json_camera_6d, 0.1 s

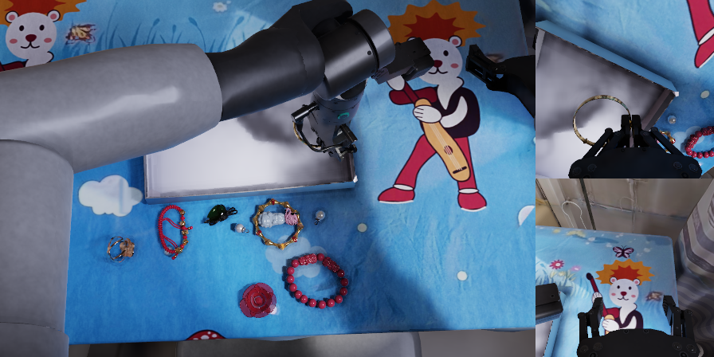R 287 -156 769, -10 -62 77, 99 -15 1, 72. L 80 -48 887, 1 29 96, 53 81 -25, 3. Camera 906, 0 -29 -96
{"right": {"position": [0.287, -0.156, 0.769], "rotation": [-0.105, -0.767, -0.633, 0.989, -0.147, 0.015], "gripper": 0.072}, "left": {"position": [0.080, -0.048, 0.887], "rotation": [0.849, -0.507, 0.148, 0.528, 0.812, -0.247], "gripper": 0.003}}

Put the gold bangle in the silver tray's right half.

{"right": {"position": [0.287, -0.156, 0.769], "rotation": [-0.105, -0.767, -0.633, 0.989, -0.147, 0.015], "gripper": 0.072}, "left": {"position": [0.082, -0.077, 0.898], "rotation": [0.853, -0.500, 0.147, 0.521, 0.816, -0.249], "gripper": 0.000}}
